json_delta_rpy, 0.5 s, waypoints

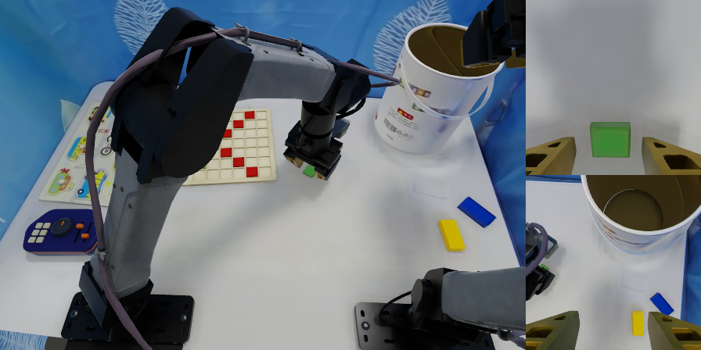R 274 -270 301, 45 1 -90, 0 -100 -1, 44. L 298 -70 18, 5 -3 -100, -55 -84 0, 40. Camera -81 6 554, 55 3 -83, 4 -100 -1

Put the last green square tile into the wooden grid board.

{"right": {"position": {"x": 0.3, "y": 0.2, "z": -0.6}, "rotation": {"roll": 0.1, "pitch": -0.1, "yaw": -0.4}, "grip": 0.48}, "left": {"position": {"x": -0.1, "y": -0.9, "z": -3.2}, "rotation": {"roll": 0.0, "pitch": 0.2, "yaw": 0.0}, "grip": 0.41}}
